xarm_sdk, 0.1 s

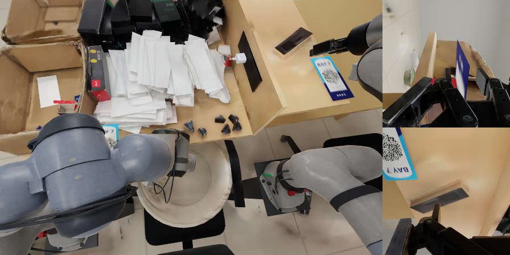R 349 -507 395, 48 -1 -87, -1 100 -2, 88. L 163 273 58, 17 99 1, 0 -1 100, 40. Camera -12 0 852, 33 -9 -94, -15 -99 5
right.set_servo_cartesian([348.7, -507.2, 395.2, -178.7, 29.0, -179.0])
right.set_gripper_position(849)
left.set_servo_cartesian([163.2, 272.9, 58.1, 89.7, 0.0, 170.1])
left.set_gripper_position(386)

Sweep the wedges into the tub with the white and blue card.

left.set_servo_cartesian([161.9, 272.9, 57.3, 90.1, -0.3, 170.0])
left.set_gripper_position(387)
